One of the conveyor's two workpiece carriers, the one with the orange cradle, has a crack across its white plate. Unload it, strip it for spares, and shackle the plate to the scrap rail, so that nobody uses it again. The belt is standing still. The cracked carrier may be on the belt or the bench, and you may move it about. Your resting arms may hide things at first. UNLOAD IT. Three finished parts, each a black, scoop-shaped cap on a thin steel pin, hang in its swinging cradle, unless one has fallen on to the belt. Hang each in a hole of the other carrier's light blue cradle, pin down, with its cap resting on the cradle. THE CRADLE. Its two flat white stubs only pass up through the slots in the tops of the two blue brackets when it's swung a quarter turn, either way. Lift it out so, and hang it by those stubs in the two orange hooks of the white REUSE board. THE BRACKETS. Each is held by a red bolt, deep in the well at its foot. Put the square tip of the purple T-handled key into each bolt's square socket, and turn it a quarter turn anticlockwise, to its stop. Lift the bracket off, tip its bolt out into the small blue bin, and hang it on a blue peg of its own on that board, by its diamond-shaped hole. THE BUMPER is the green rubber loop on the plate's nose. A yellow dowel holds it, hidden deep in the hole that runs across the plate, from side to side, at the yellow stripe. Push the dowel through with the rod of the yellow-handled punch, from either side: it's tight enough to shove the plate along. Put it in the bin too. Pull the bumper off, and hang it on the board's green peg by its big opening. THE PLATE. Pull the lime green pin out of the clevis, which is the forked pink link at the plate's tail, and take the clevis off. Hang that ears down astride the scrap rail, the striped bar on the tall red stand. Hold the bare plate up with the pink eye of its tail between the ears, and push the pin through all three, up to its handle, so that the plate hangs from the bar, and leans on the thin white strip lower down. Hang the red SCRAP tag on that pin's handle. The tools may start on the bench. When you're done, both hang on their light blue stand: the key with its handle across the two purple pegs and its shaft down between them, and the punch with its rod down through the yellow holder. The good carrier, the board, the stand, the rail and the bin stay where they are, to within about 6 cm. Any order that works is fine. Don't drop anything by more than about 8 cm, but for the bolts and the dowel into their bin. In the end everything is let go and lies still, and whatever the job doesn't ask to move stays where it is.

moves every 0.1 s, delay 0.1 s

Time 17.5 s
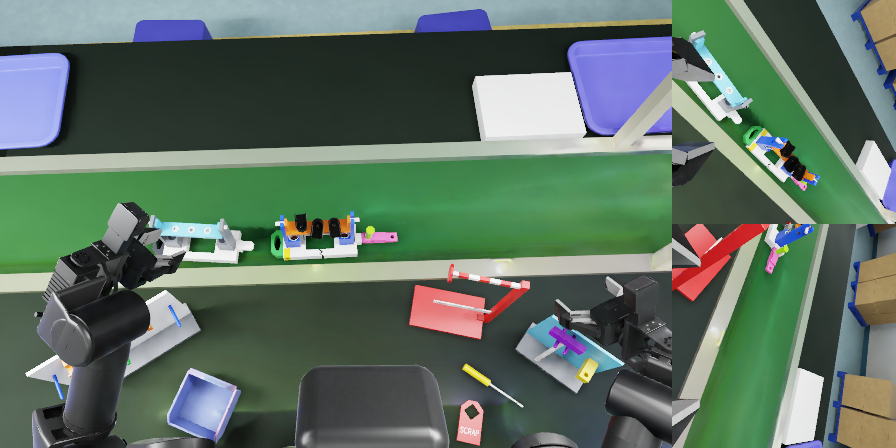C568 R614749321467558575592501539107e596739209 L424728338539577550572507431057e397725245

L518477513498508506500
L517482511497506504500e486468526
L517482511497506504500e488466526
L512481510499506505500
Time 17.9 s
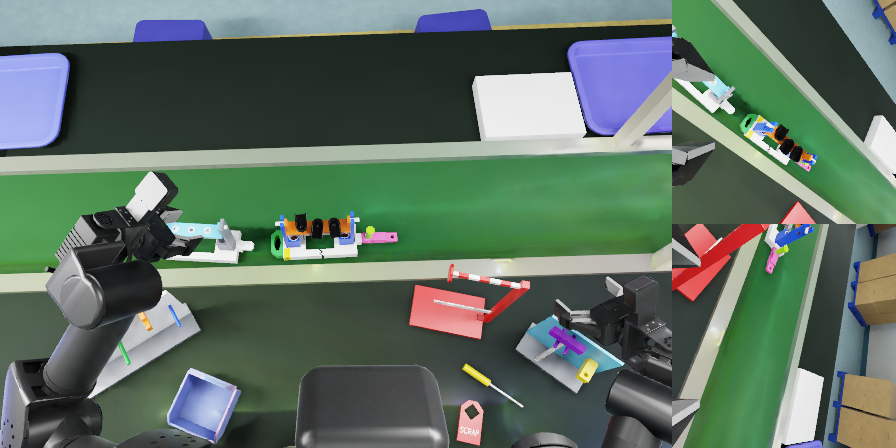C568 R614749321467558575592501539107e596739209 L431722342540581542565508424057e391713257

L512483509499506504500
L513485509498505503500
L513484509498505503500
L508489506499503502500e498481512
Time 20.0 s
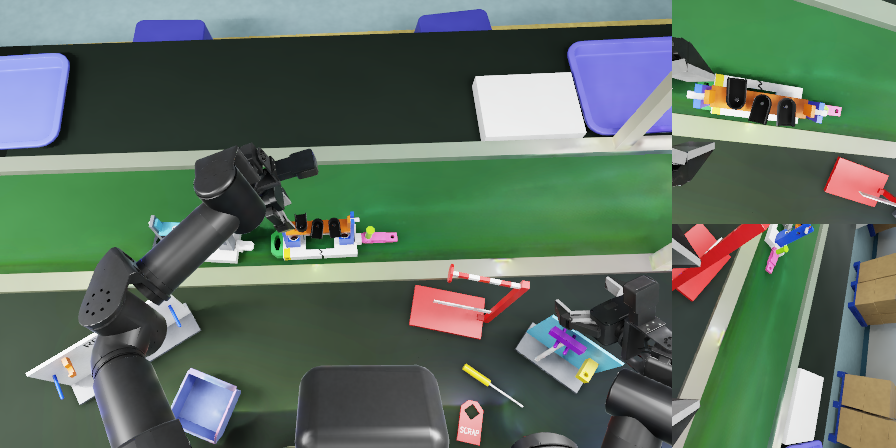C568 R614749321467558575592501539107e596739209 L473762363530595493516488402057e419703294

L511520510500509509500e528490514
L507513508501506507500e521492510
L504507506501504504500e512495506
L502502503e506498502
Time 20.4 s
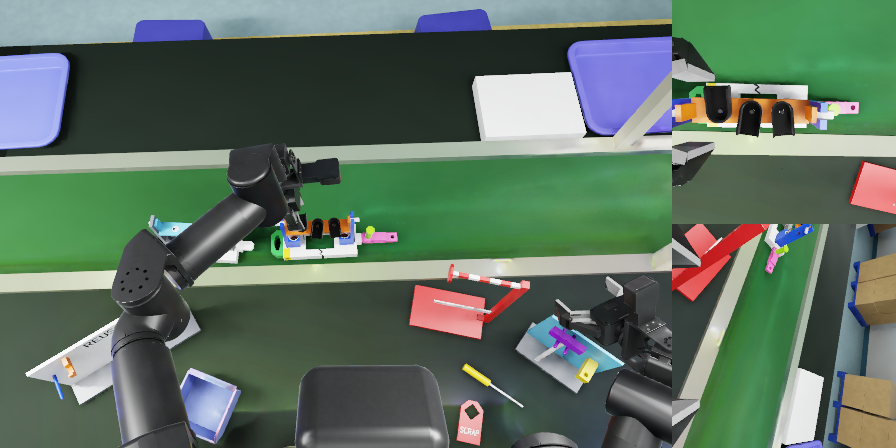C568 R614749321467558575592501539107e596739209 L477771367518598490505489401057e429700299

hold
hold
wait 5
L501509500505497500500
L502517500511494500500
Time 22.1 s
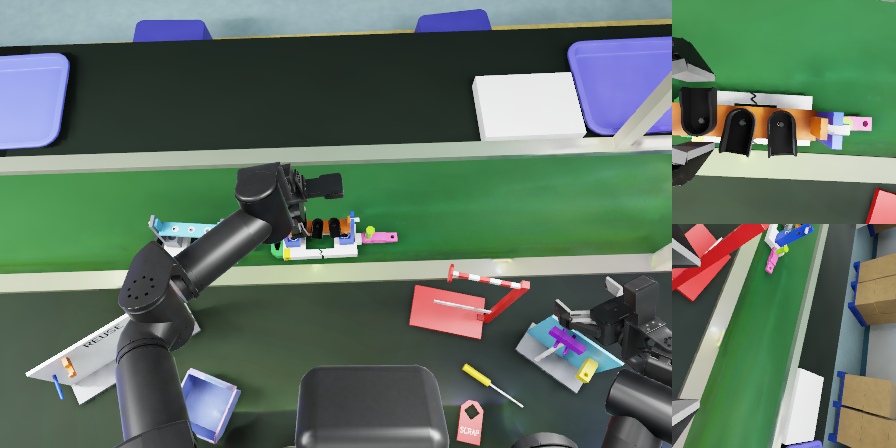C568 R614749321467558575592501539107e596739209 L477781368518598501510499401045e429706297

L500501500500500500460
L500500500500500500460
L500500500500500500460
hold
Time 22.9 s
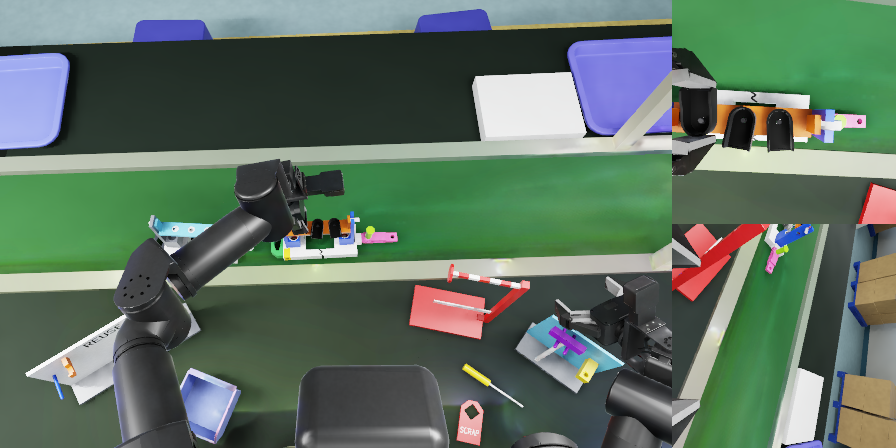C568 R614749321467558575592501539107e596739209 L478776367518598501510499401045e427704297

L500466502
L500466502
L500467502
L499467501
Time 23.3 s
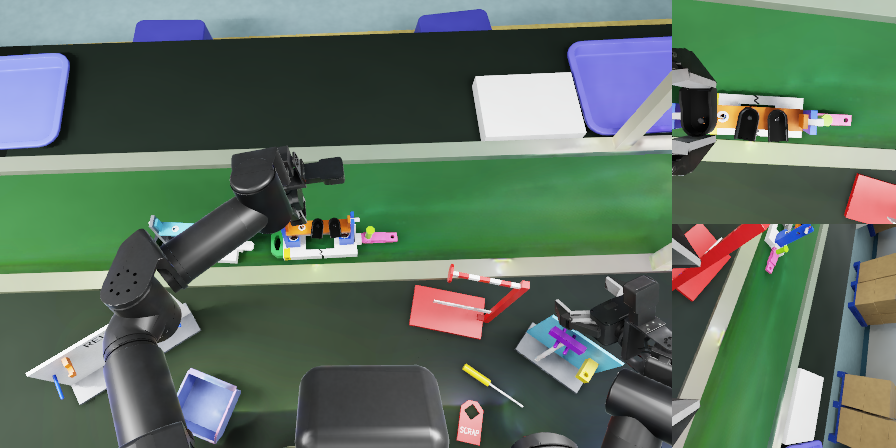C568 R614749321467558575592501539107e596739209 L478763368518598501510499401045e425698299

L499480501
L499492502
hold
hold
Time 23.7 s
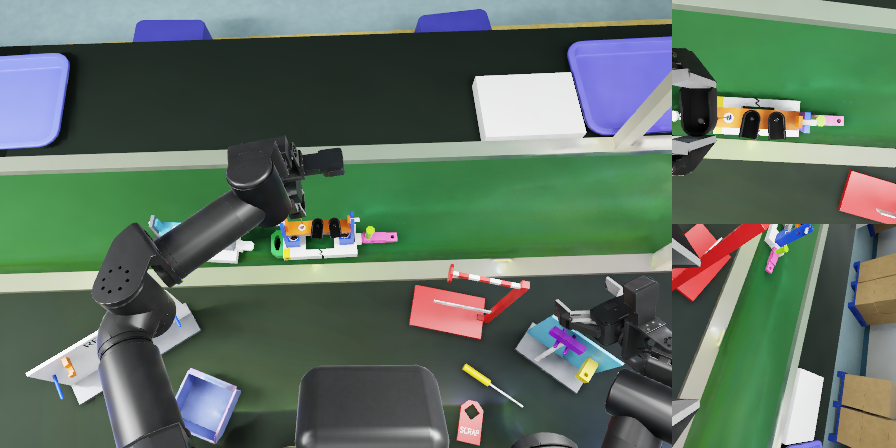C568 R614749321467558575592501539107e596739209 L478757368518598502510500400045e424693300

L497492503498500501490e502492503
L491472511495501501490e507476509
L487452519495502501490e510463512
L487453519498501502490e509466509
L494475511e505482504
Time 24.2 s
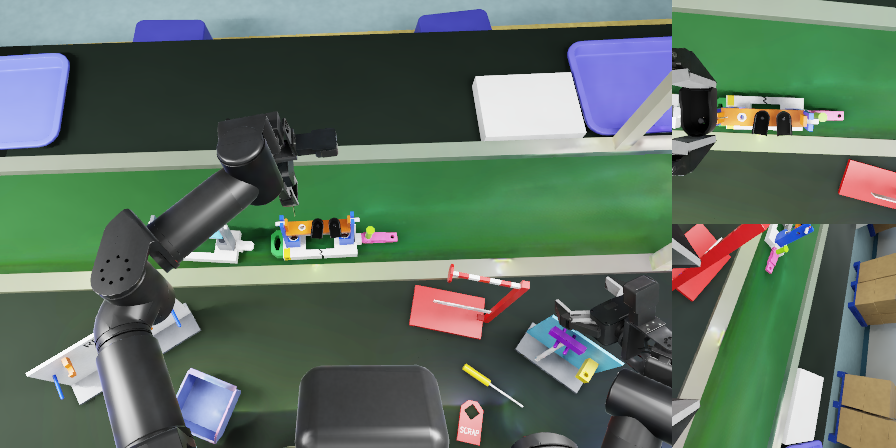C568 R614749321467558575592501539107e596739209 L474745372517598494508492401045e426687302

L500494503
hold
hold
hold
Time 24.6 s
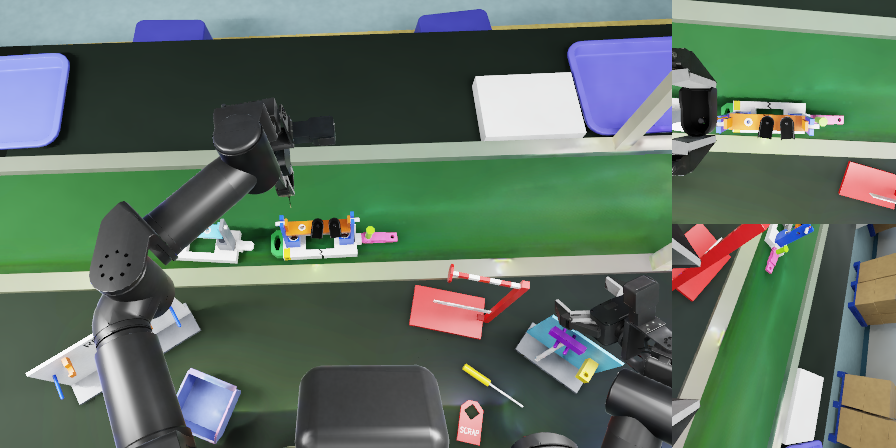C568 R614749321467558575592501539107e596739209 L473742373516599494508493401045e426683303

L490489497500499500490
L480478495
L472471496502498500490
L471470496
L483481497
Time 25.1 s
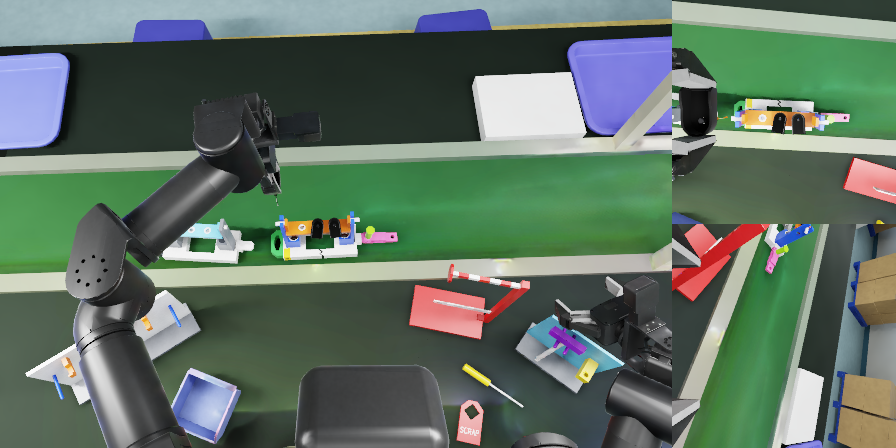C568 R614749321467558575592501539107e596739209 L465734371515599494509493401045e420680301

L495492500
hold
hold
L491504500e494501497
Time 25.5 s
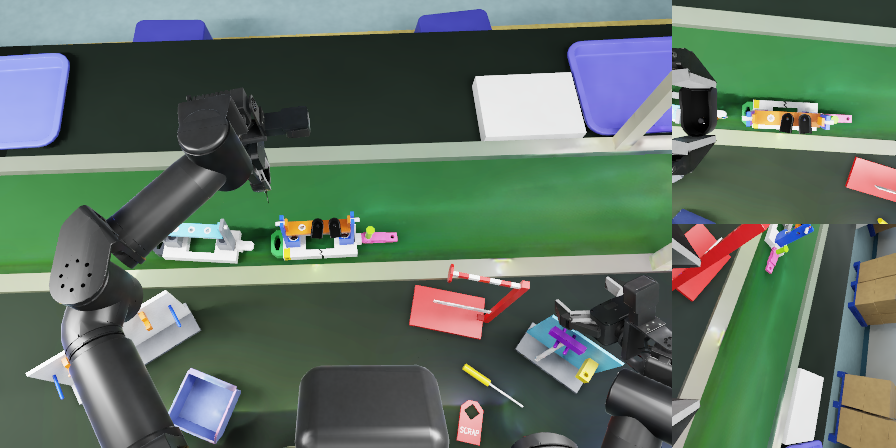C568 R614749321467558575592501539107e596739209 L462730371516599496510494401045e415678298

L466515501501499501490e480503489
L434530500503497502490e463506478
L410541493503496502490e450508467
L399546482502495501490e447507457
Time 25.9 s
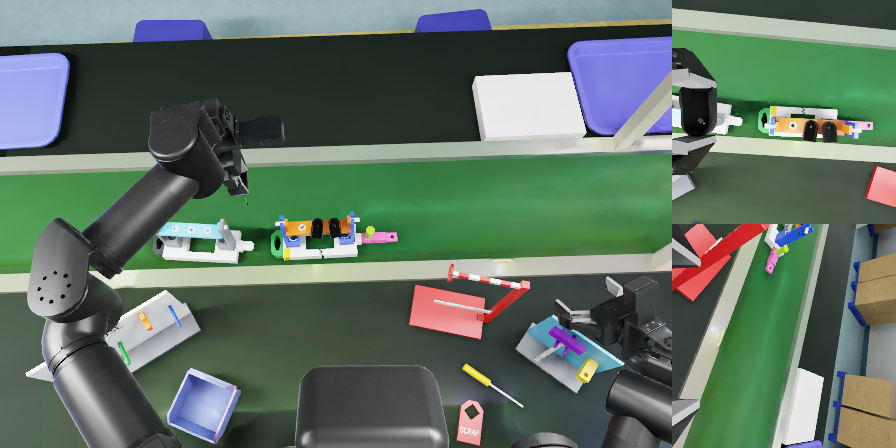C568 R614749321467558575592501539107e596739209 L446738371515599500511498401045e407679293

L401545472502494500490e449506452
L412540466503494499490e456504451
L433531466502495498490e467502457
L458519475501496499490e481500472
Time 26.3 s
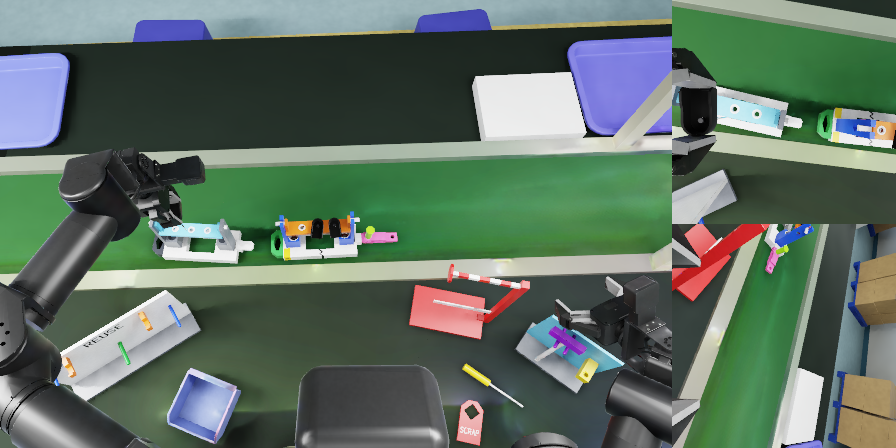C568 R614749321467558575592501539107e596739209 L409755361516599506517503402045e389681276

L484507489e493500488
L498501497
hold
hold
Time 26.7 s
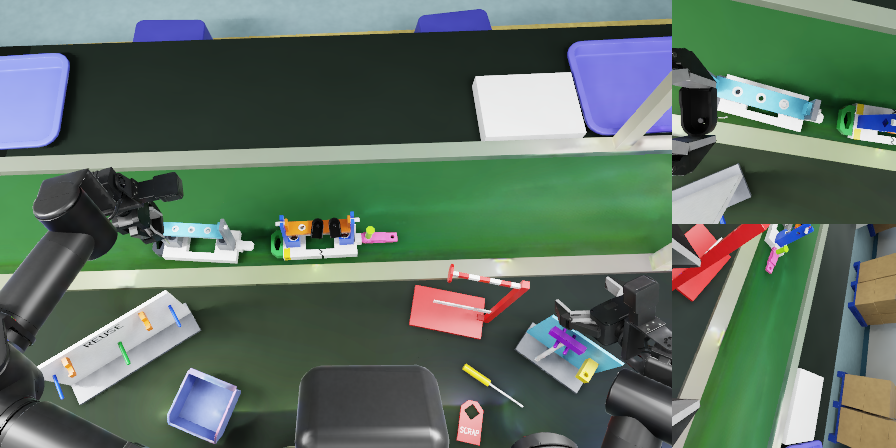C568 R614749321467558575592501539107e596739209 L402758356516598507520503402045e385681270

hold
L501501509499500500490
L502502516498501500490
L503503518
L501502511
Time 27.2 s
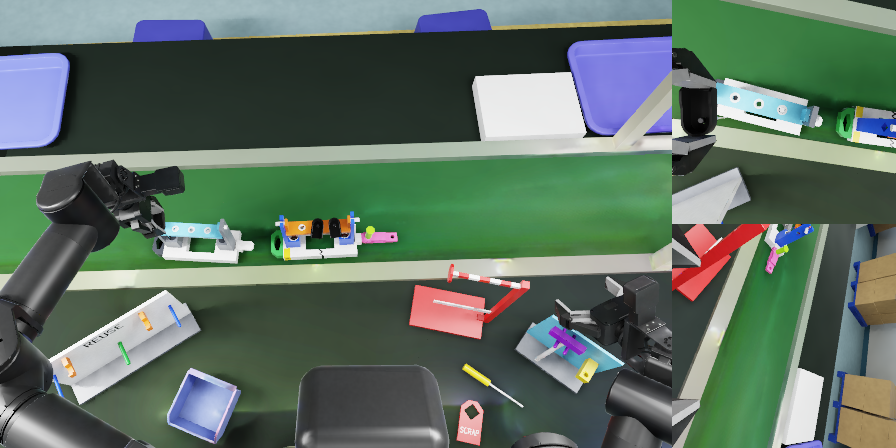C568 R614749321467558575592501539107e596739209 L403759361516599505519502402045e388682275

L500502508498500500490
L500501509
L501501509
L500502507
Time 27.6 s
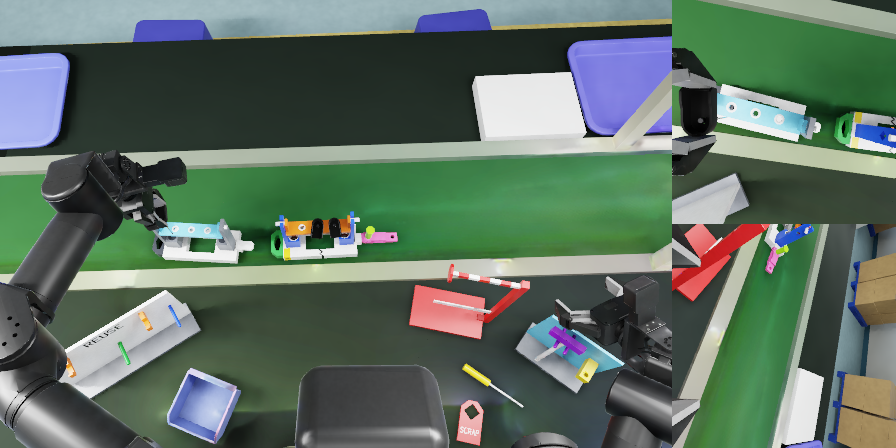C568 R614749321467558575592501539107e596739209 L403759364517599503519500402045e392683279

L500502506499500500490
L501501505
L501501506
L500501506
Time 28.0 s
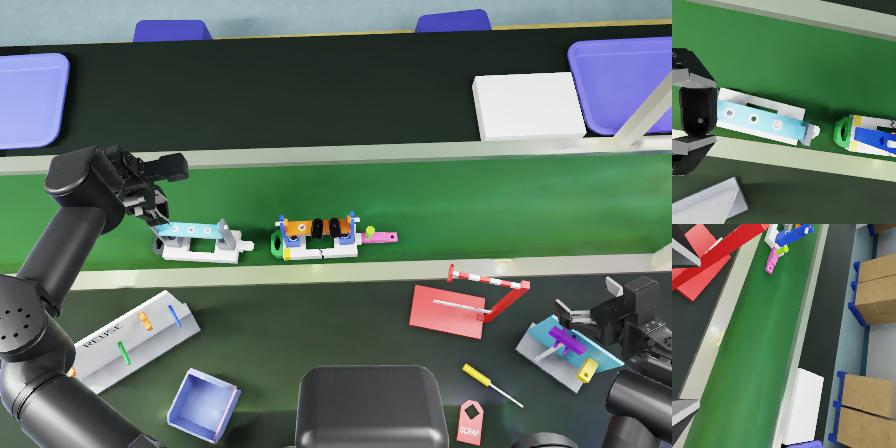C568 R614749321467558575592501539107e596739209 L403759366517599502519499402045e394683282

L500501504499500501490
L500500502
hold
hold
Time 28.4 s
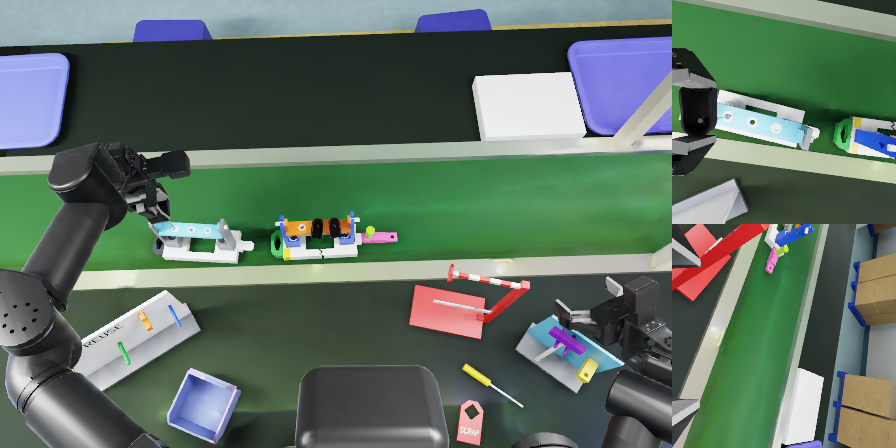C568 R614749321467558575592501539107e596739209 L404760367516599502518499402045e395684283

hold
L499501500
L499502500
L499504500
L499506500
L500507500
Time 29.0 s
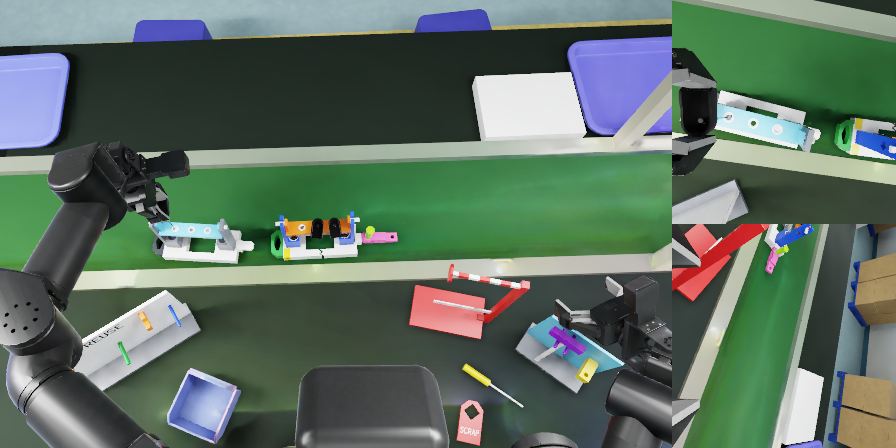C568 R614749321467558575592501539107e596739209 L403760368516599502518499402045e396684283

L500505500
L501505500
L500506499
L500507499
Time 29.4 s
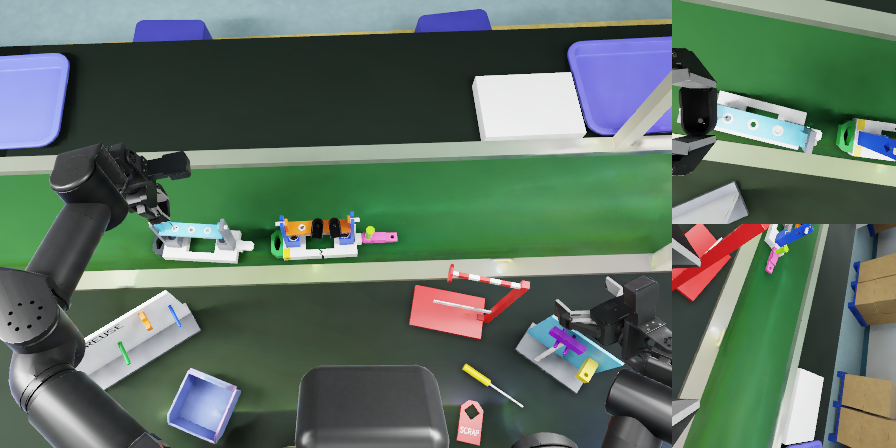C568 R614749321467558575592501539107e596739209 L403762368516599502518499402045e396685284

L500507499
L501507499
L501507499
L501506500
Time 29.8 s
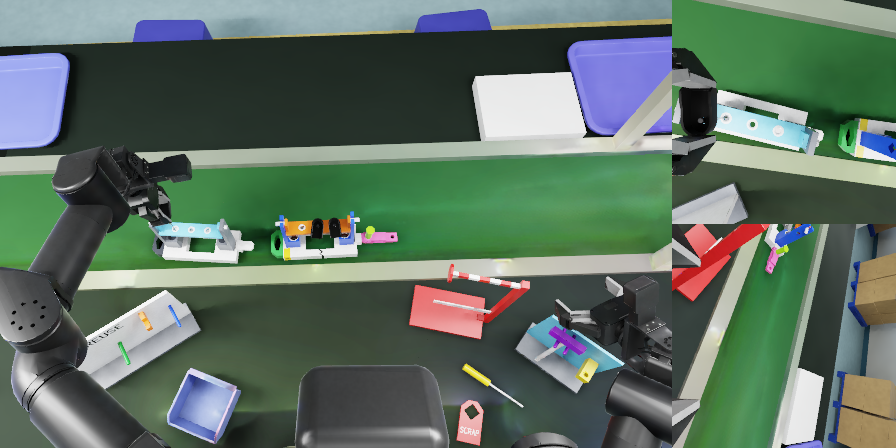C568 R614749321467558575592501539107e596739209 L403764368516599502518499402045e397686284

L500506500
L500505499
L500505499
L501506499
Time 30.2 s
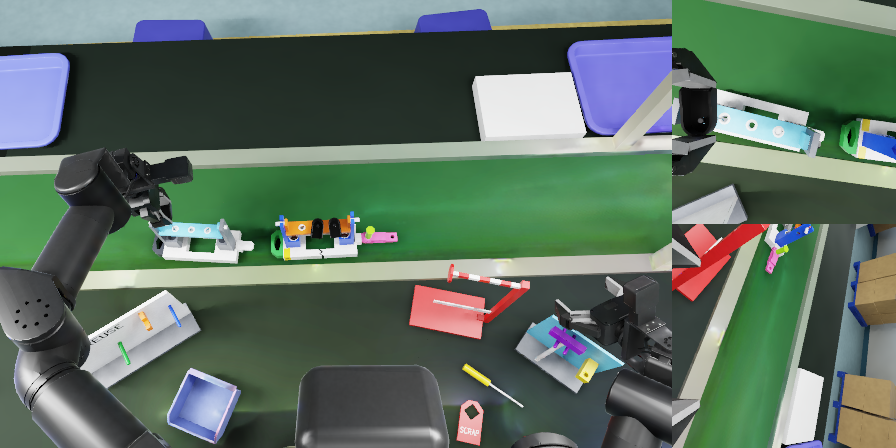C568 R614749321467558575592501539107e596739209 L403766368516599502518499402045e397687284

L501507499
L501507499
L500506500
L500506500
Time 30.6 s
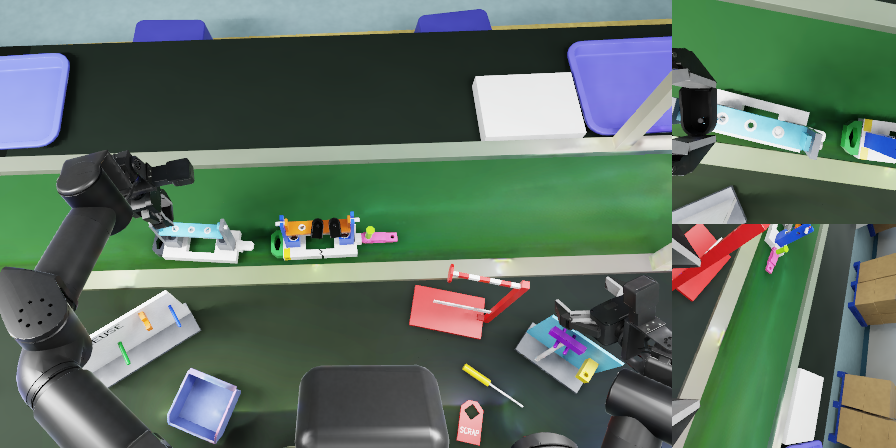C568 R614749321467558575592501539107e596739209 L403768368516599502518499402045e398687285

L501507499
L501507499
L501505499
L500505499
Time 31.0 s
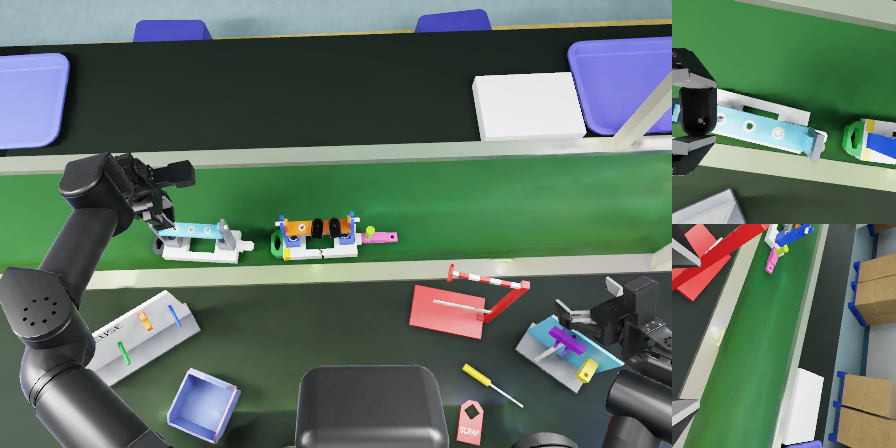C568 R614749321467558575592501539107e596739209 L403770368516599502518499402045e398688285

L500506500
L501507499
L501507499
L501506499
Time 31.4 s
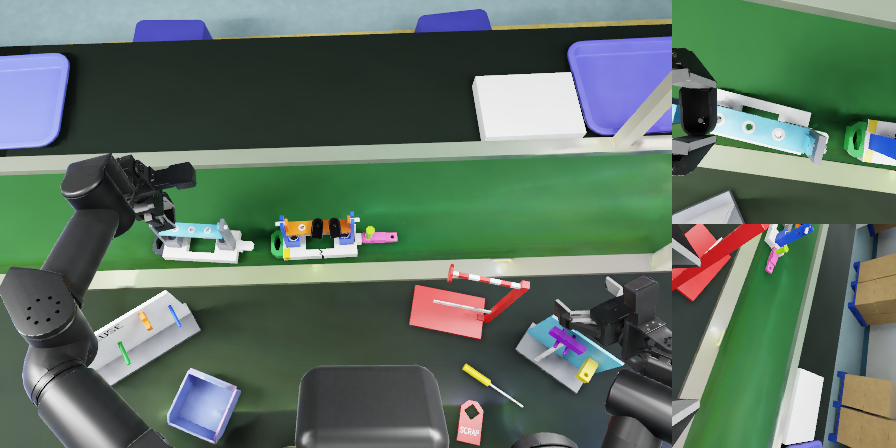C568 R614749321467558575592501539107e596739209 L403772367516599502518499402045e399689286

L501506500
L500507500
L500507499
L500505499
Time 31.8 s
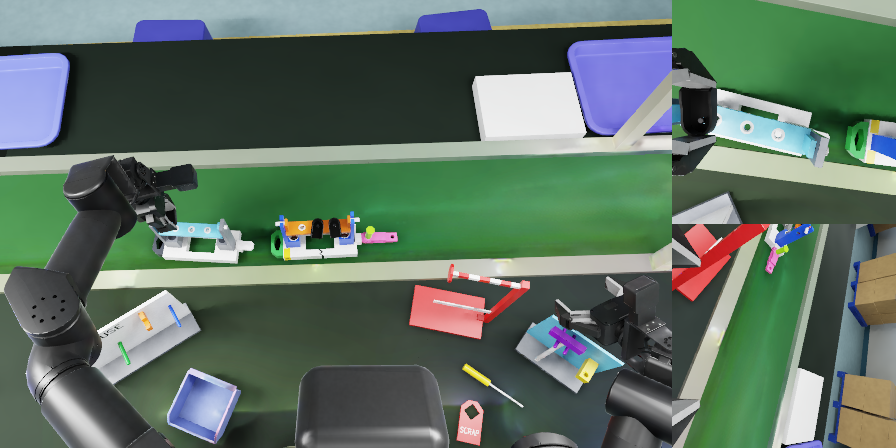C568 R614749321467558575592501539107e596739209 L403774368516599502518499402045e400690286

L500503499
hold
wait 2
L500505499
L500509500
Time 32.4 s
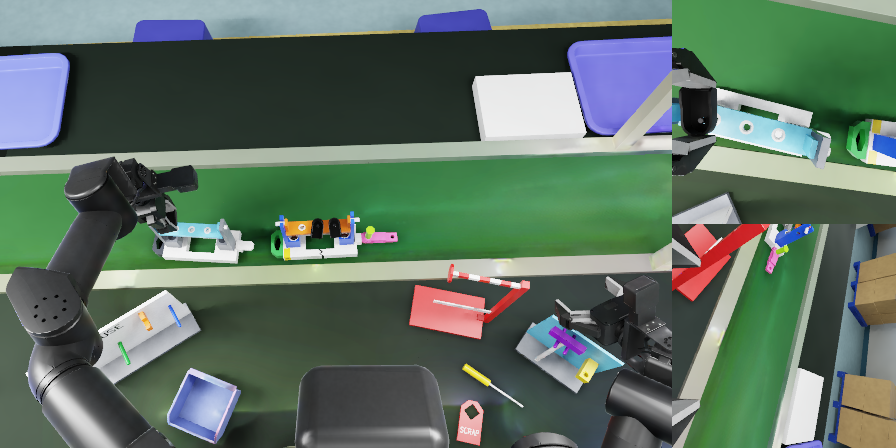C568 R614749321467558575592501539107e596739209 L403775367516599502518499402045e400691286

L500512500
L500512499
L501510499
L501507499
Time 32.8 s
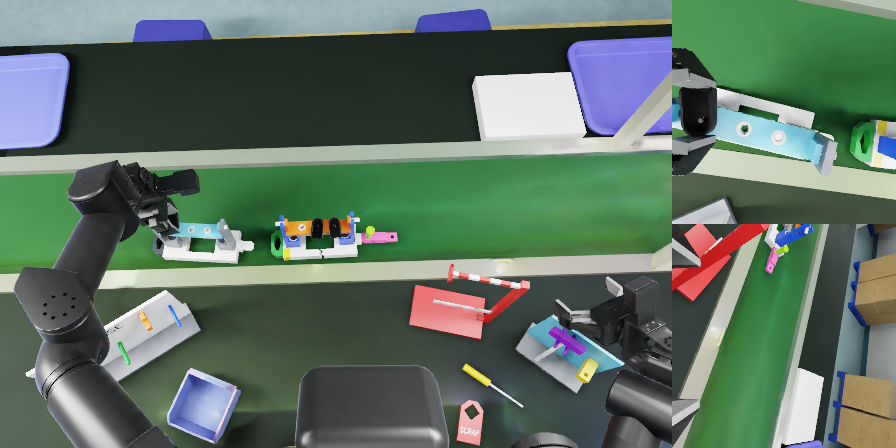C568 R614749321467558575592501539107e596739209 L403779368516599502518499402045e402693287

L501504500
L500501500
L500500500500500500514
L500500500500500500510
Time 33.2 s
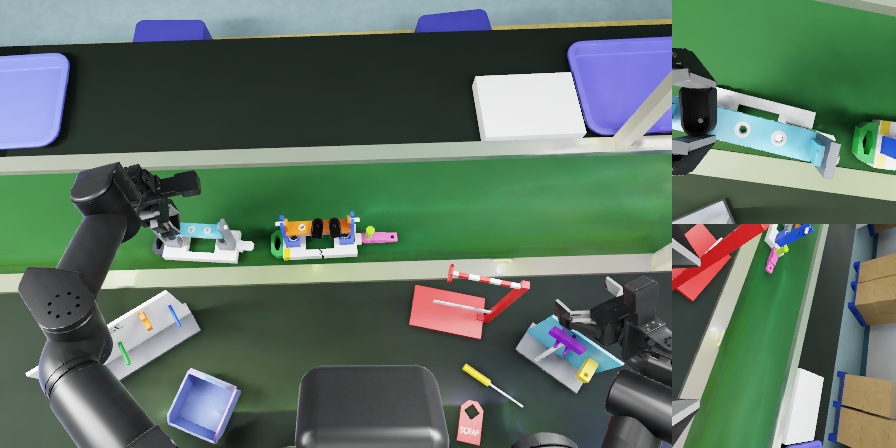C568 R614749321467558575592501539107e596739209 L403781367516599502518499402045e403694287

L500500500500500500507
hold
hold
hold
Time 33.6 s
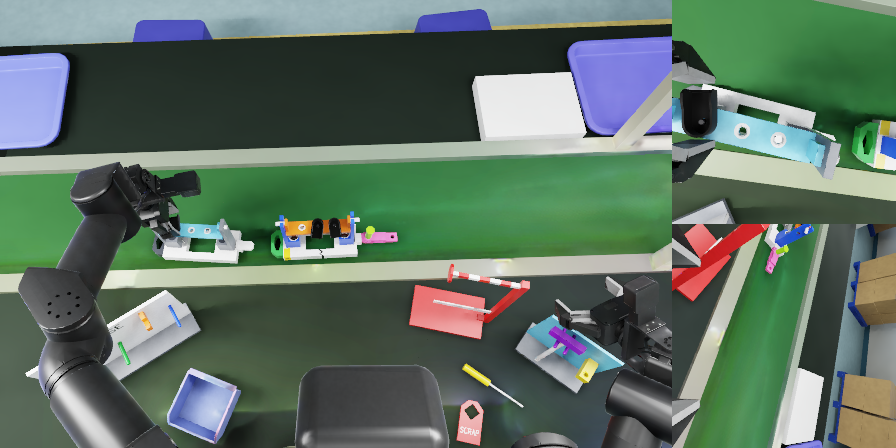C568 R614749321467558575592501539107e596739209 L403781367516599502518499402053e402693287

hold
L500487500
L500474500
L499463502
L499460502
L499461502
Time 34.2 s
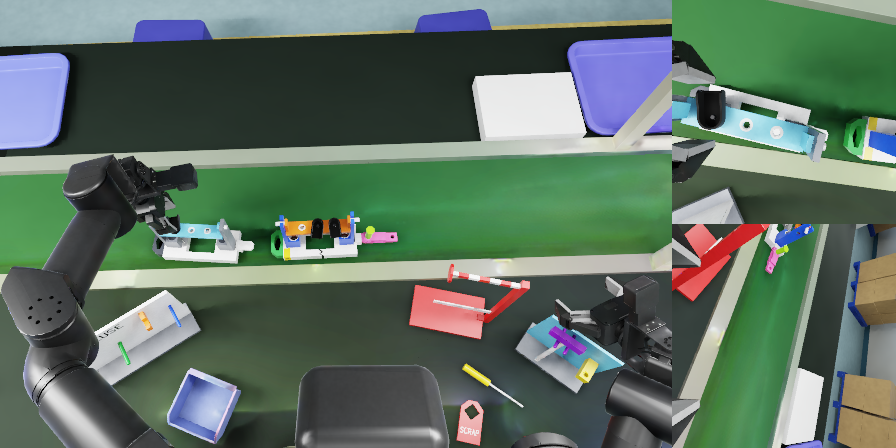C568 R614749321467558575592501539107e596739209 L404771367516599501518498402053e399689285

L499463502
L499478502
L499491503
hold
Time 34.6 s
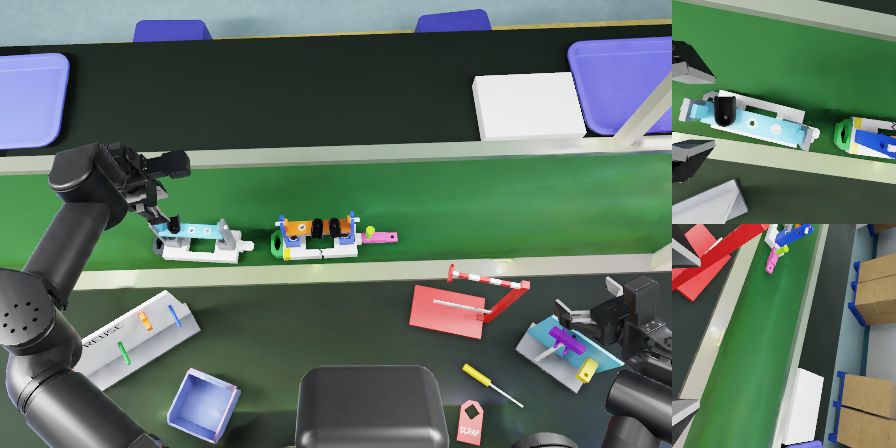C568 R614749321467558575592501539107e596739209 L404760367516599502518499402053e396684284

hold
L513501504500501499500e504500504
L548505512501504497500e516500515
L592510518501509496500e532500528
L626513513500513496500e547499536
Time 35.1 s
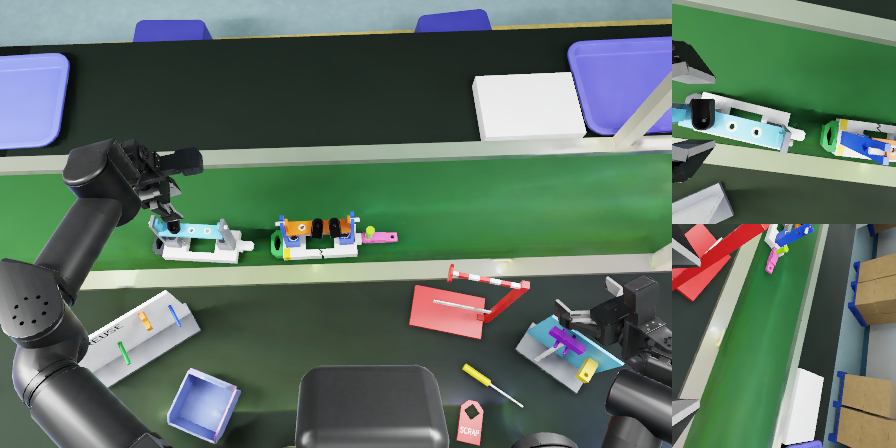C568 R614749321467558575592501539107e596739209 L421762372520598502514499401053e403683289

L640514501499514498500e557496537
L634514486498515501500e561494533
L615513475498514503500e558493526
L585511473499511504500e548493517
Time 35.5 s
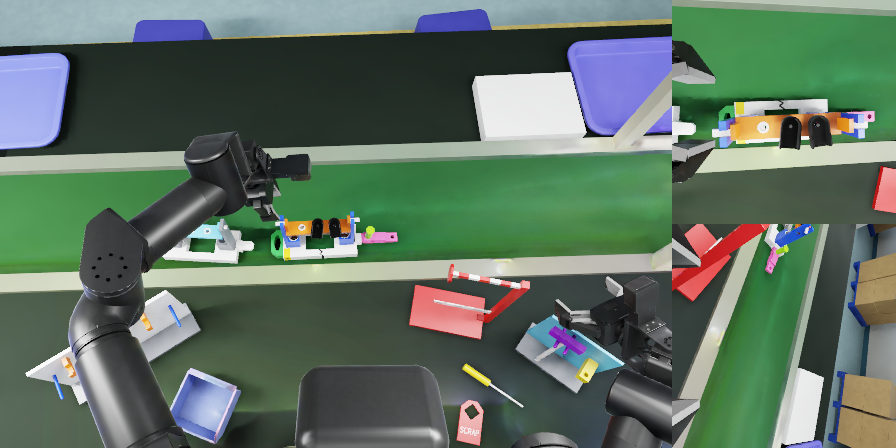C568 R614749321467558575592501539107e596739209 L469768370521598497498497400053e421682301

L549507481499507503500e530494509
L517502492500503502500e513497503
L501500500
hold
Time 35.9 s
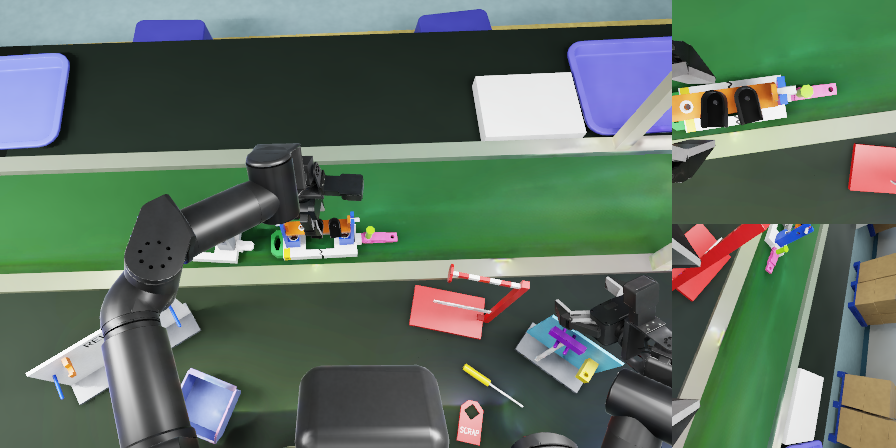C568 R614749321467558575592501539107e596739209 L487770364518598494490496401053e432681305

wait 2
L499512501503500500500
L499524501505500500500
L500528496
L500526496
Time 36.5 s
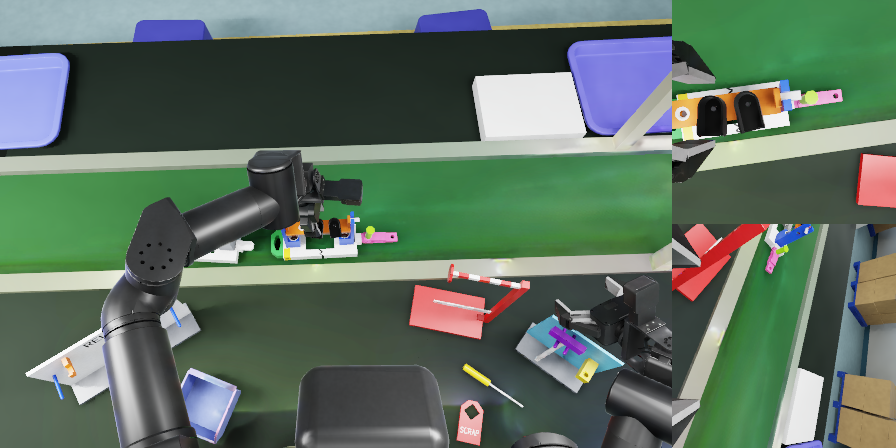C568 R614749321467558575592501539107e596739209 L487777364517598499490501400053e432684305

L500517499
L501510499
L501504500
hold
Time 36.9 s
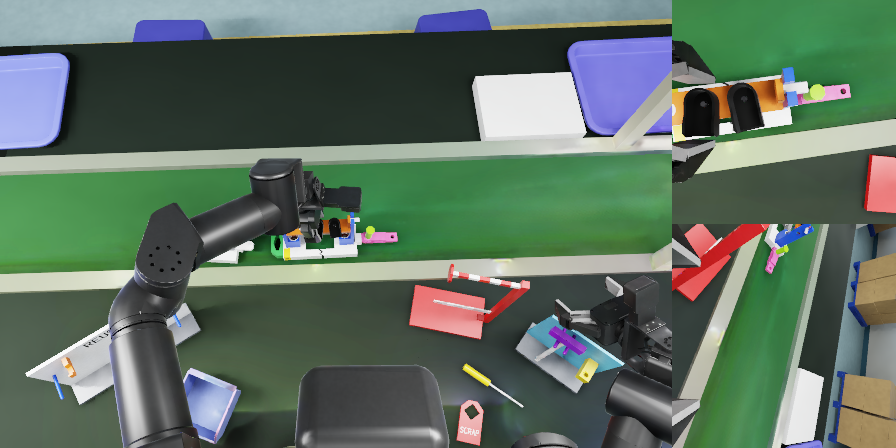C568 R614749321467558575592501539107e596739209 L487781364517598498490500400053e433687304

L501500500500500500460
L501500500500500500460
L501500500500500500460
L500500500500500500460
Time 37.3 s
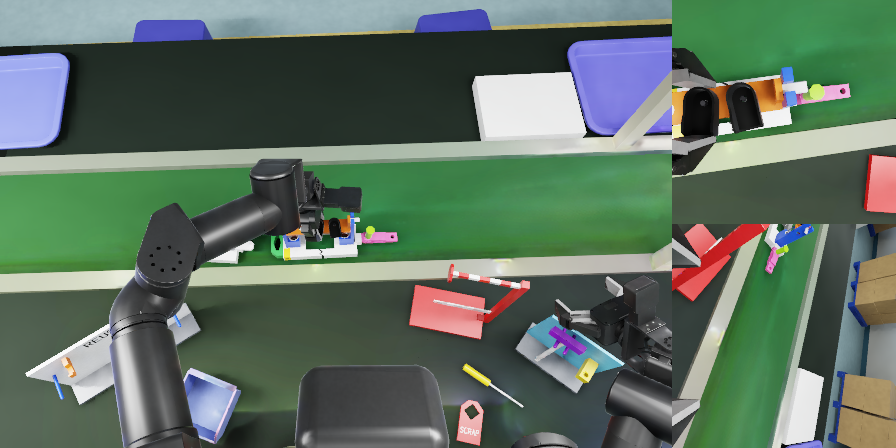C568 R614749321467558575592501539107e596739209 L487781364517598499490500400044e433687304

L500500500500500500460
L500488500
L500476500
L500467501
